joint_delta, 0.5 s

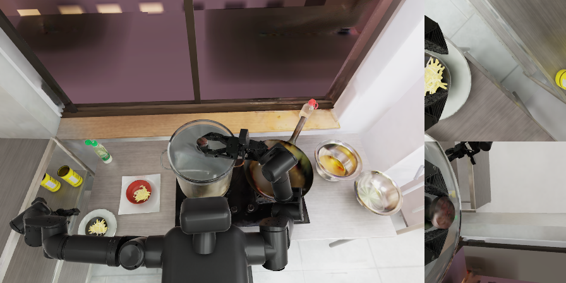R joints -34 -23 0 -136 -49 72 37, 426 8 602, 29 95 -13, 96 -29 0, 46. L joints 70 95 24 -48 125 45 -15, 245 724 153, 25 -1 -97, 68 -71 18, 54. Camera -111 -30 1524, 51 -1 -86, -4 -100 -1

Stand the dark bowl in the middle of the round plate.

R510499504501507489502455 L500500500500500500500501
